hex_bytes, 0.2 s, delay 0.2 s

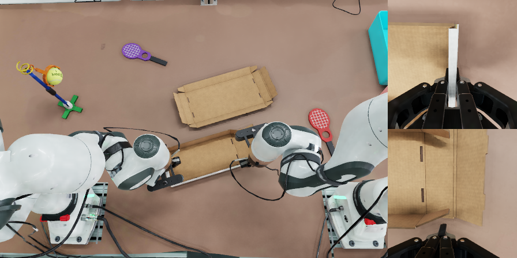R 184 990 197, -1 100 0, 96 1 28, 0. L -153 1013 185, 1 100 0, -95 1 -30, 9. Camera 1036, -4 94 33, 100 4 0

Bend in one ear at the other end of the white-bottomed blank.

8887537FE800800800FF5804805803800800800FFF
